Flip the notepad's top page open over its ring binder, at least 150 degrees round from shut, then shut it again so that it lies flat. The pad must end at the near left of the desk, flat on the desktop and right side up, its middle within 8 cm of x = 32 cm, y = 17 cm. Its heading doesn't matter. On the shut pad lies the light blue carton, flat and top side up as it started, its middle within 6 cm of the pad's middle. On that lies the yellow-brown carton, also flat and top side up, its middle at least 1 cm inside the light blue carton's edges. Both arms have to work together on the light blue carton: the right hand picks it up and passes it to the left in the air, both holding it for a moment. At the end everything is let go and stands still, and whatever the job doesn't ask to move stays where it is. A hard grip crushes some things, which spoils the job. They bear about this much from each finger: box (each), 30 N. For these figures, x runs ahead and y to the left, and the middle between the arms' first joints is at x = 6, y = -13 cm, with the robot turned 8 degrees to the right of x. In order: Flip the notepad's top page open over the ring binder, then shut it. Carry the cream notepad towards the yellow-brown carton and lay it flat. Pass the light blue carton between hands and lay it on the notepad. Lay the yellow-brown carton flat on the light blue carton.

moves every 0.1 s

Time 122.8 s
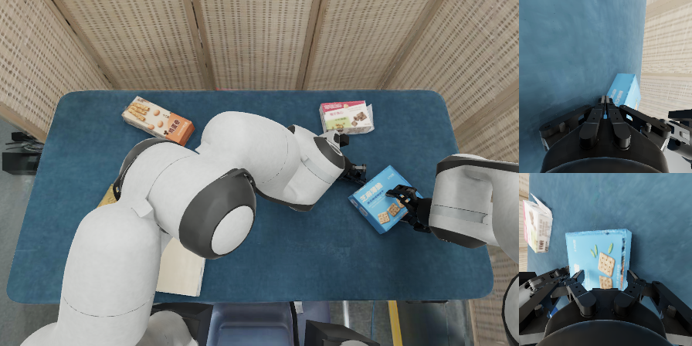C569 R600709304470588537555548431085e576559235 L581712324577562487561422490001e473595278

R496493508498500497500 L507500495
R495486509497500496500 L507500495
R494480510495501495500 L506500496
R491470513494501494500 L505500497
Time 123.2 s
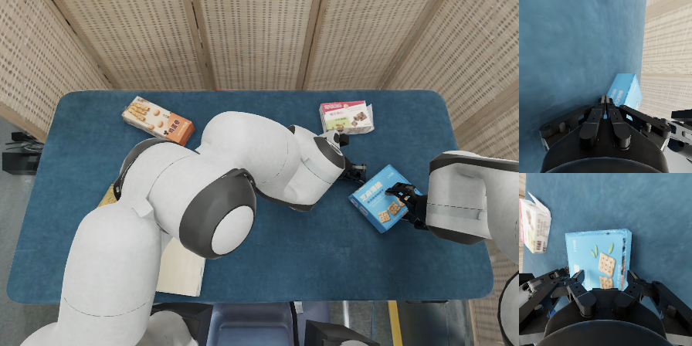C569 R600708305472590533557543430085e574559235 L581712324577562488561422490001e473595278

R488462515494501494500 L504499498
R484456517493501494500 L503499498
R480454518493501493500 L503499498
R477455519493502493500 L502499498
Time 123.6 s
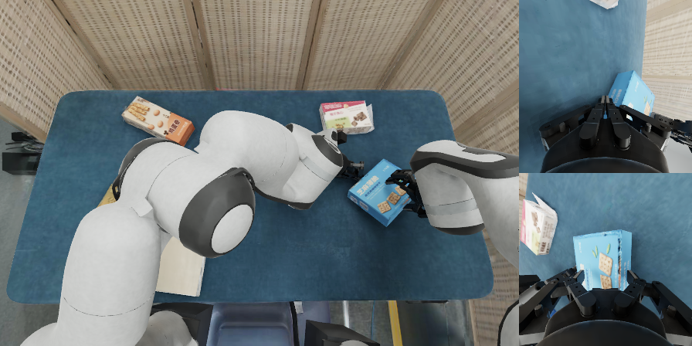C569 R598699310478594525560533427085e571556230 L580713326577563490562422490001e472595278

R474458520493502492500 L502498498
R473462521493502493500 L500497500498502499499
R472466523492502493500 L499497502498503498499
R470470527492502494500 L497496505498503498499
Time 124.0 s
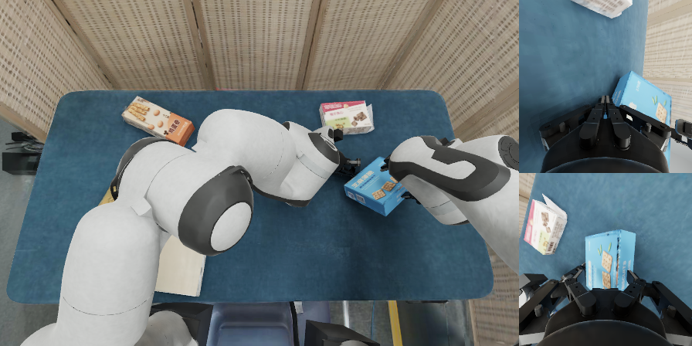C569 R592689316486598517562522424085e567553225 L578713329577563491562422491001e471596279

R470474530492501494500 L494496507498504498499
R470479532493501494500 L494496508498504498499
R471484532493501494500 L494496508498504498499
R475490531493502494500 L491496511497504499499
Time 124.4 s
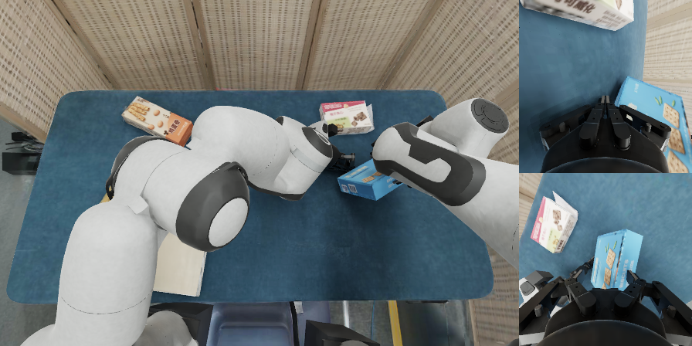C569 R584683324491599510563513423085e565553226 L574713334577563491562422490001e470596280

R478496530493502494500 L489496514497504499499
R482500529493502494500 L485497519497503499499
R484503527493501494500 L482498521497502499499
R489497520494501494500 L483494519496502499499
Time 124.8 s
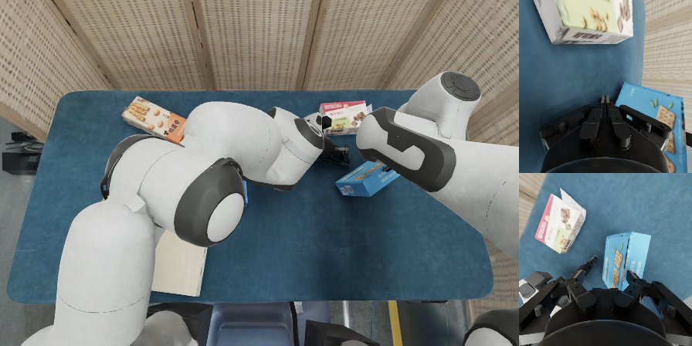C569 R577682331496600504563506423085e563555231 L570712340578562491561422488001e468596281

R494491513495501495500 L485489516496502500499
R500487504496502496500 L488483513496502500499
R505484498497502496500 L489478511496502500499
R512486489498501497500 L488473510496502501499
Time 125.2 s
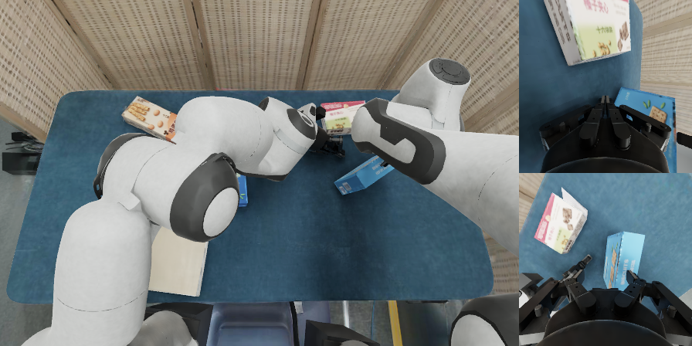C569 R576680333498600501563502422085e562556233 L566709346578561491560421489001e466596282

R517488481499501497500 L485469509496502501499
R517494478 L484465509496502501499
R515500477 L482462508496502501499
R509508481 L482463507496502502499
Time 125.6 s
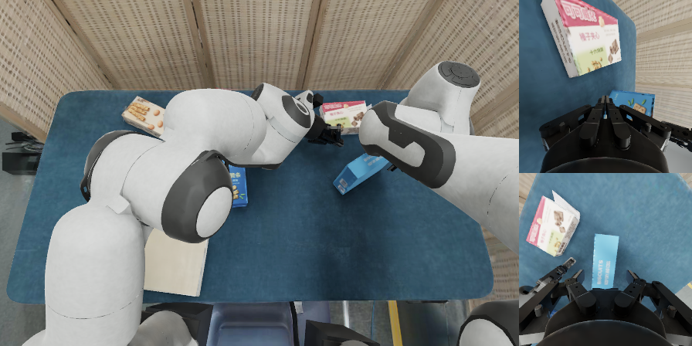C569 R581681330499600499562499421085e563556232 L563700352579561491560421489001e464592281

R505512487 L483466505496502502499
R502513492 L485470501496502502499
R502509496503498499500 L489480496496503502499
R502508498503498499500 L489484495496503502499
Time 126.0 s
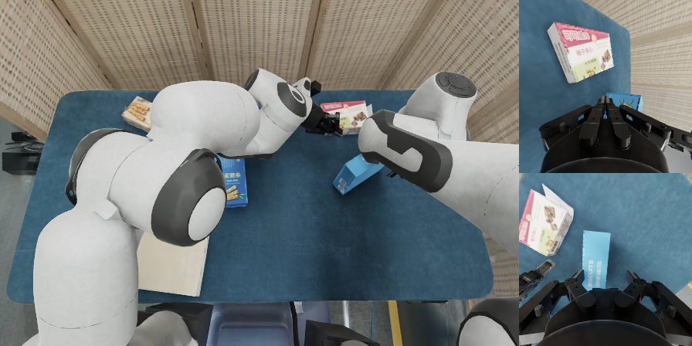C569 R582684327499600498562499421085e563556232 L561693355579560491559420488001e462588279

R501508499503499499500 L489486494496503502499
R501509499 L489486494495502503499
R501510498 L489486495495502503499
R501512498 L490486495496502502499
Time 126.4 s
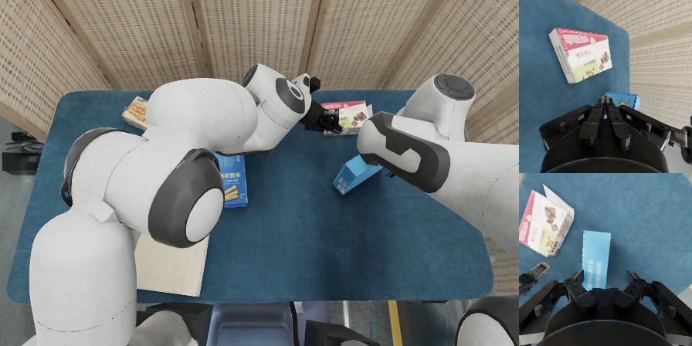C569 R582685328500600499562499421085e563556233 L559690356579561491560421488001e461587278

R501513498 L490486495496502502499
R501513497 L490486495496502502499
R501512497 L490488494496502502499
R501510497 L491491493496502502499
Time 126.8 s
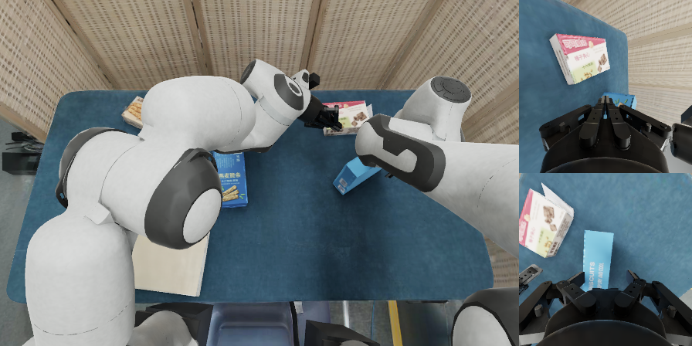C569 R582687328500600499562499421085e563557234 L559687357579560491559420488001e461586278

R501508496 L492493492496502503499
R501506497 L492495491495502503499
R500505497 L493496491495503503499
R500504497 L493496491496503502499
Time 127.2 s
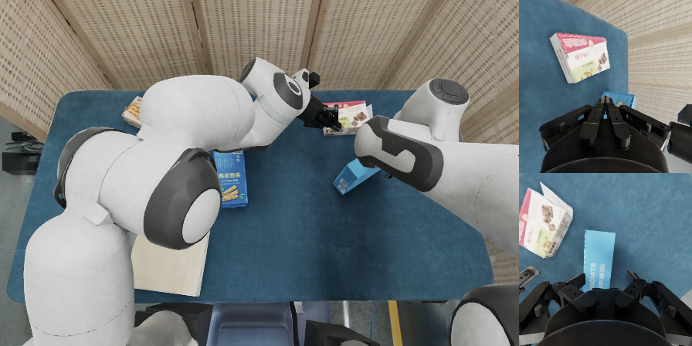C569 R582688328500600500562500421085e563557234 L558687357579561489560421489001e461586278

R500503497 L494496493497502502499
R501502497 L495496495
R500501497 L497498496
R500499498 L498500496
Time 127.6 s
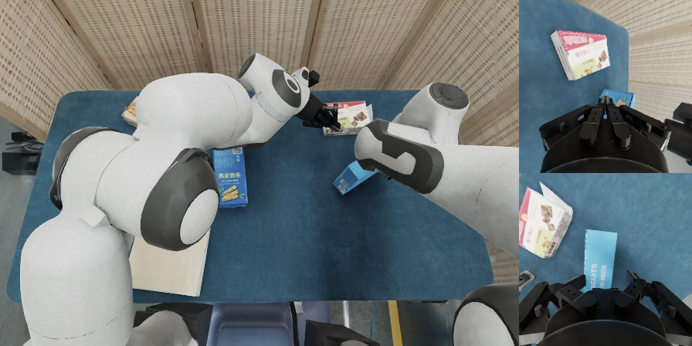C569 R582689327500600501562500422085e563557234 L557686356578562487561421490001e460585277

R499499498 L499501497
R500499498 L499502498
R500499498
R500499498
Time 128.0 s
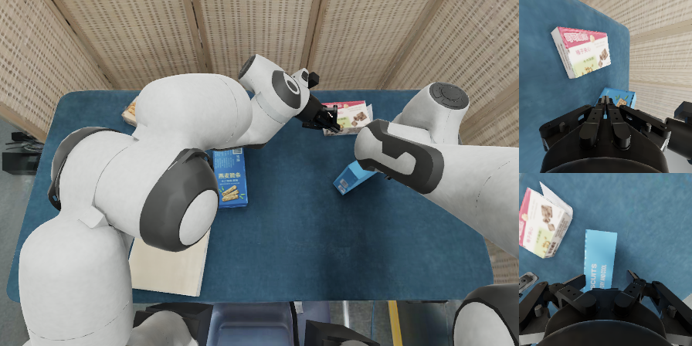C569 R582689327500600501562501422085e563557234 L557686355577562487561421490001e460584277

R499499498
R499499498
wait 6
R500494500
R500488500
R500482500
R500478500
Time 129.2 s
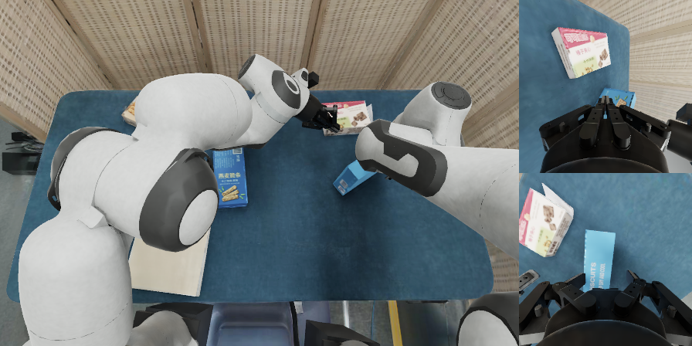C569 R582687327500600501563501422085e563556232 L557686355577562487561421490001e460584277

R499476501499501500500
R498476503499503500500
R496482506499506500500
R495486510499508499500
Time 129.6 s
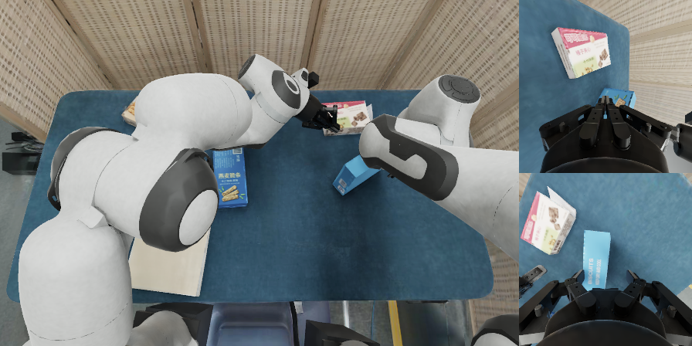C569 R581683326499600501562501421085e564555229 L557686355577562487561421490001e460584277

R494495512499509499500
R493501514499508499500
R496507514499507499500
R499511514499505499500
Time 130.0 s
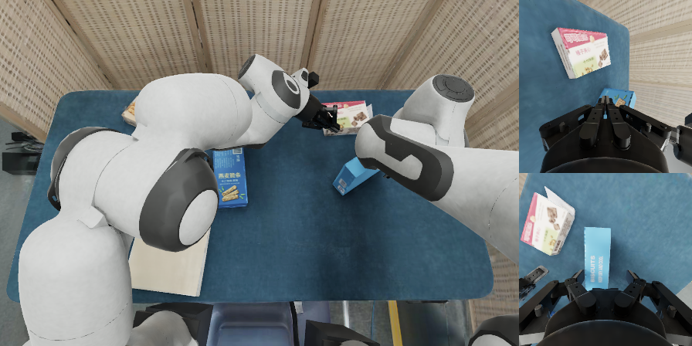C569 R579683326499600500558500419085e563555230 L557686355577562487561421490001e460584277

R501512514500504499500
R502508516501504499500
R501508516501504499500
R502510515501504499500
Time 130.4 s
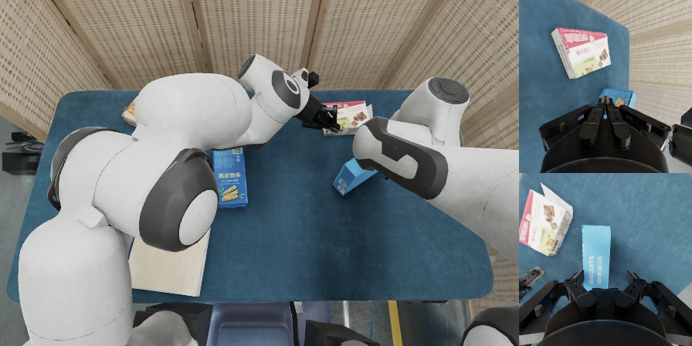C569 R579685326500600500558500419085e563556231 L557686355577562487561421490001e460584277

R502513515500504499500
R502515514500504499500
R502516514500504499500
R502513514500504500500
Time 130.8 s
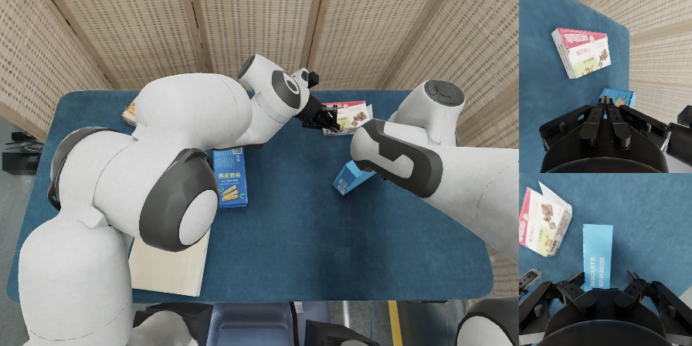C569 R579688327500600499558499418085e563556233 L557686355577562487561421490001e460584277

R502510513500504500500
R502506514501504500500
R502503514501504500500
R501502515501504500500
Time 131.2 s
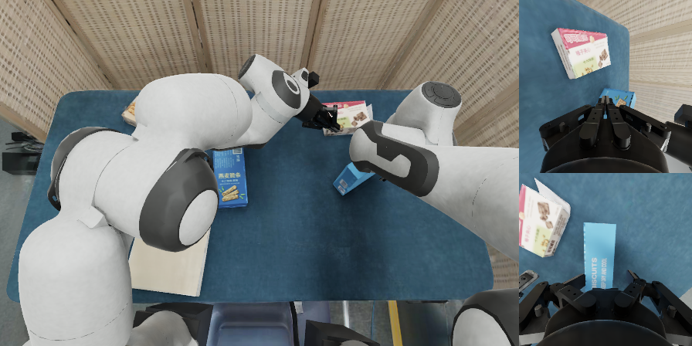C569 R579689326500600499558499418085e563557234 L557686355577562487561421490001e460584277

R501502514501504500500
R501502513501503500500
R501502510
R501501507
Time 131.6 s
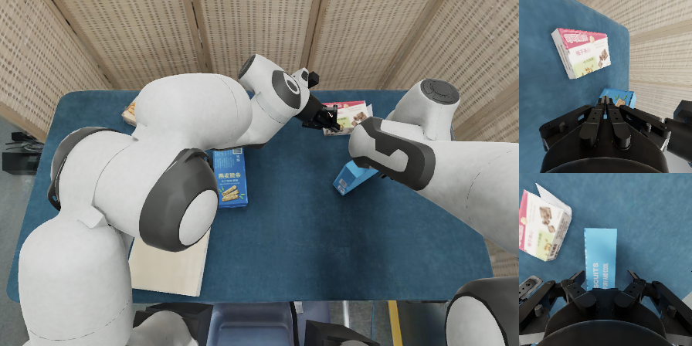C569 R579690329500600499556499417085e563558236 L557686355577562487561421490001e460584277

R500499504
R500497502
R500496500
R500497499
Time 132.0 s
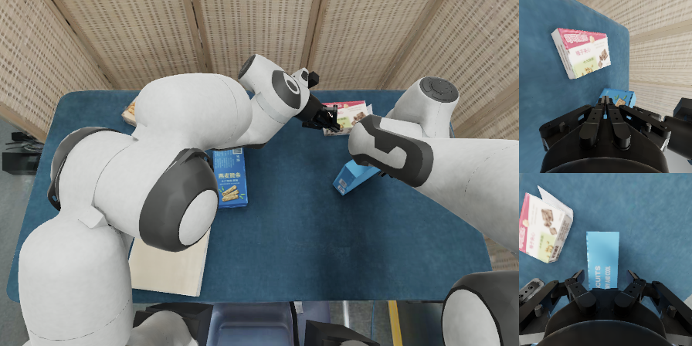C569 R579690331500600500555500417085e563559237 L557686355578562487561421490001e460584277

R500497498
R499498497
R499498497
R499498497
R499498497
R500498497
R500499497
R500499496
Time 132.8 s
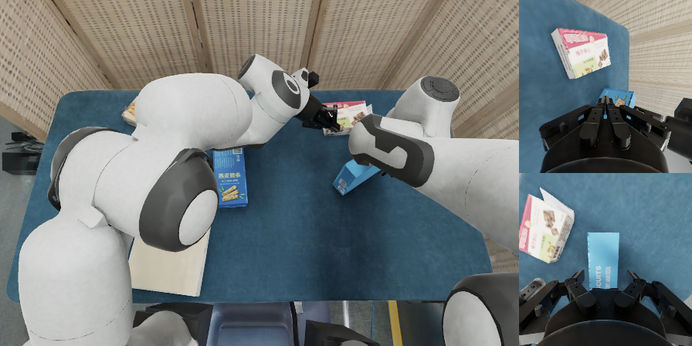C569 R579690331500600500555500417085e562559237 L557686355578562487561421490001e460584277

R499500496
R499500497
hold
hold
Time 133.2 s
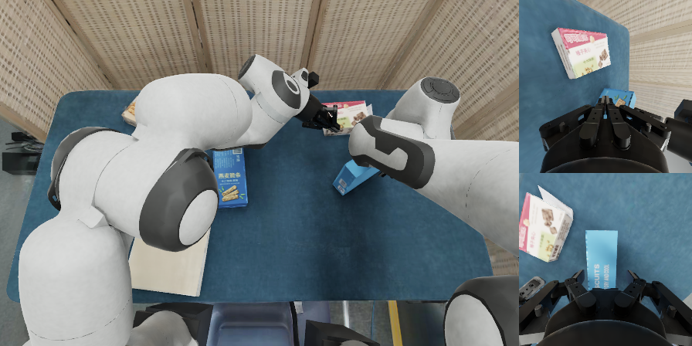C569 R579690330500600500555500417085e562558236 L557686355578562487561421490001e460584277

hold
hold
R500500502500501500460 L489491495500499497540
R499500503500502500460 L478483490500499495540
R499500503500502500463 L467477483499499493540
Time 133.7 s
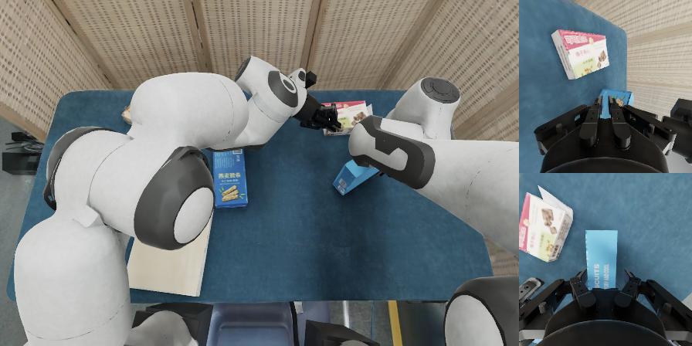C569 R579690330500600500555500417068e562558236 L555685356580559489558419491017e458583277

R499499503500502500472 L458472477499499493540
R499492503500502500481 L455468471498500493540
R499486503500502500490 L454466467498500493540
R499474503 L454467464498500492540
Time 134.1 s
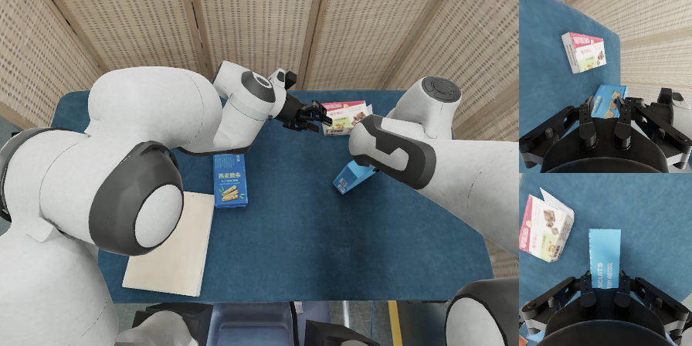C569 R579688330500600501554500416044e562558235 L544678353585551491551414493051e450576273

R498465502500501501500 L455469463498500492539
R493459500501499503500 L454473462498501492530
R488457498503497505500 L454476462498501492522
R479466495505494510500 L454479463499500491513
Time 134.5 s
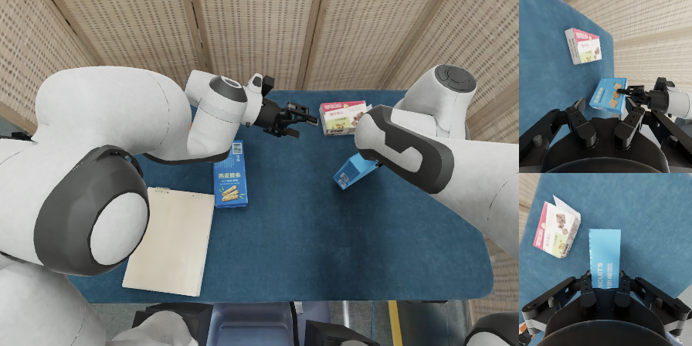C569 R577679331497600503555505416044e563555229 L532672346590543491543410494083e443569267

R470476491507490515500 L454480463499500491500
R464487487508488518500 L454482463498499491500
R462493485510487519500 L453483464498499491500
R462495486512486519500 L453485465498499490500
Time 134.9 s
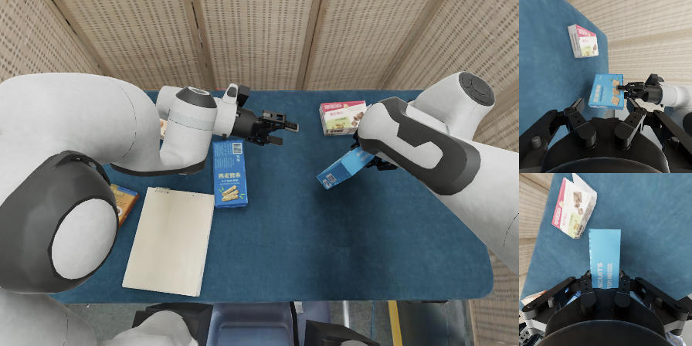C569 R565675328477597509560522423044e563552223 L519669339594534493534406495085e437564262

R464495487513486519500 L453486465498499490500
R464495488513487519500 L453487466498499490500
R465494489514487519500 L454487466499499490500
R464493490514487519500 L454488466499499490500
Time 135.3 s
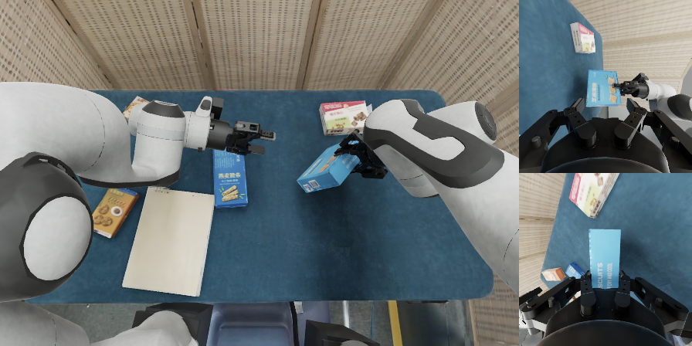C569 R553675324456588517562544435044e563551220 L505668332597524494524403496085e432562259

R462492489513486520500 L455488466499499490500
R461491489513486520500 L455490466498499490500
R461490490513486521500 L456492466498500490500
R461490490513486521500 L456495465498500490500
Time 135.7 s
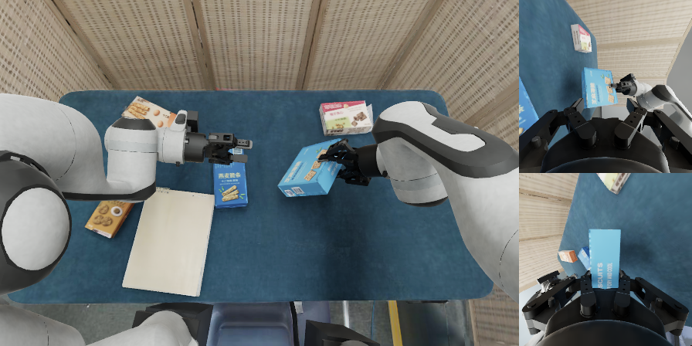C569 R541674320437575520559563449044e563551220 L492667326599514498514401497085e427562257

R461491490513486521500 L456498465498501490500
R461492491514486521500 L456502466498501490500
R461494493514486522500 L457505467498501489500
R461495493513486522500 L458508468498501488500
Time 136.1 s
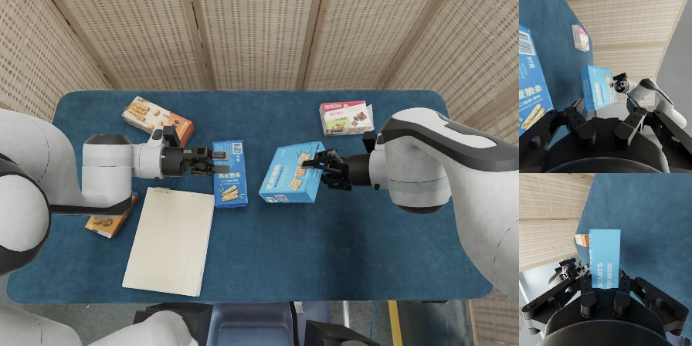C569 R529672315420557518549580465044e563552222 L479669319600506500506400497085e421563257

R462496494513487522500 L458510468497502488500
R462496495513487522500 L459511469497502488500
R462495495513487523500 L459512470497502488500
R462496496513487523500 L471507478498502490500
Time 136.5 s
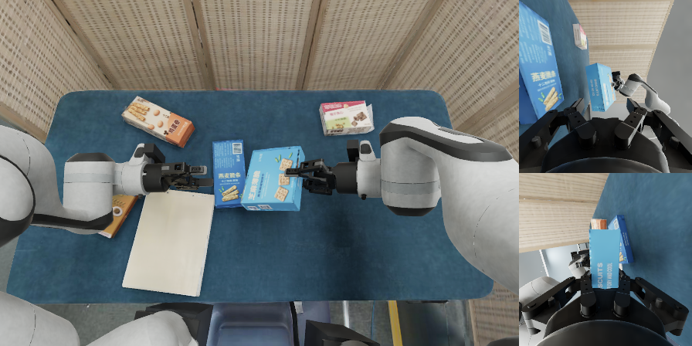C569 R517671310408538512535592480044e563554228 L467673311600496503496400499085e413568260

R462496499514487523500 L483502485499503493500
R462498501514487524500 L493497490499504495500
R461499501513487524500 L498494492499505497500
R474500505510491518500 L511492492499505498500
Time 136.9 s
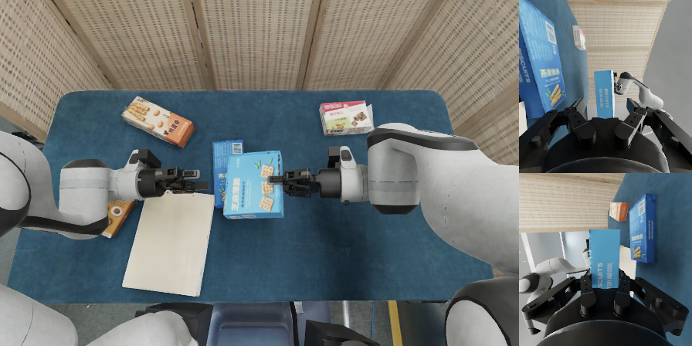C569 R505671306402518503518598495044e563559237 L465675310600493504493400498085e410570262

R486500509506495512500 L524492491499505498500
R496498511504498508500 L523494492499504499500
R500494511503499506500 L527494493499503499500
R501492510502499506500 L526494495
